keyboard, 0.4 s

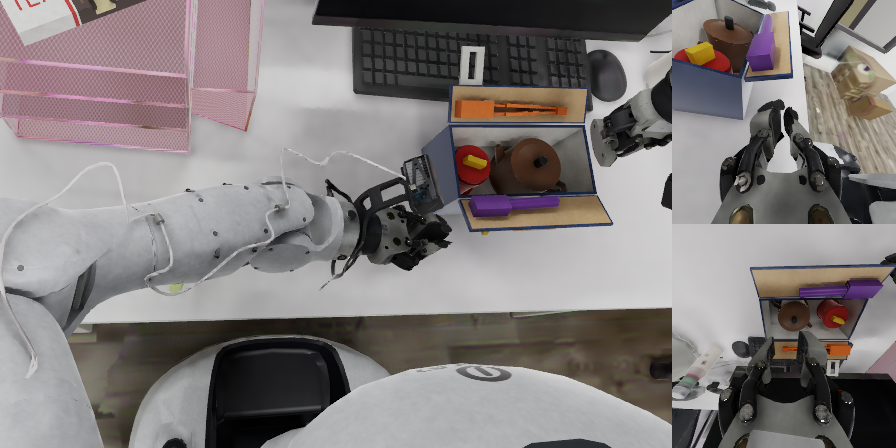R 519 635 262, 2 99 -14, -100 0 -9, 30. L 335 766 157, 97 24 1, 9 -34 -94, 0. Camera 851, 23 95 22, 97 -24 0

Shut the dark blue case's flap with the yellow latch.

L> d22 r23 w2 e1
